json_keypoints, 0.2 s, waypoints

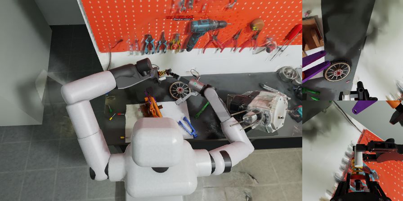R 533 -96 275, 61 79 -3, -42 35 84, 34. L 521 -36 254, 40 -36 -84, 91 20 35, 50. Camera -117 42 1152, 47 -3 -88, -5 -100 1
{"right": {"points": [460.3, -191.7, 278.4, 544.5, -105.9, 252.5, 522.1, -87.1, 297.6]}, "left": {"points": [472.7, 7.7, 354.6, 553.2, -29.0, 266.3, 488.9, -43.0, 241.5]}}

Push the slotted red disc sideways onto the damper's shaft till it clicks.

{"right": {"points": [462.4, -191.1, 279.1, 544.0, -103.1, 259.3, 527.2, -89.1, 293.1]}, "left": {"points": [472.7, 7.8, 354.6, 547.2, -30.3, 264.0, 495.1, -41.6, 243.8]}}
